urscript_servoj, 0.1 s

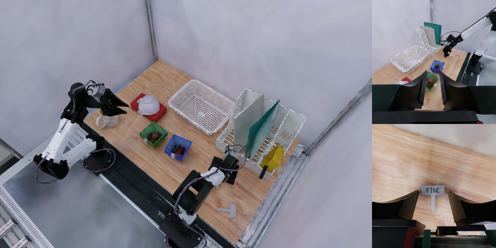R joints -3 90 41 -10 -10 -15, 320 -299 19, 51 15 -85, 27 -96 0, 83. L joints 16 28 46 -16 70 -1, 174 185 353, 58 -82 0, -82 -58 -1, 30. Camera -169 -454 1235, 43 35 -84, 63 -78 0
servoj([-0.0468, 1.5641, 0.7100, -0.1746, -0.1683, -0.2695]) # right
rq_move(0) # right
servoj([0.2725, 0.4849, 0.8071, -0.2815, 1.2287, -0.0182]) # left
rq_move(162) # left

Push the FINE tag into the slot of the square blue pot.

servoj([-0.0402, 1.5773, 0.7026, -0.1497, -0.1611, -0.2683]) # right
rq_move(165) # left
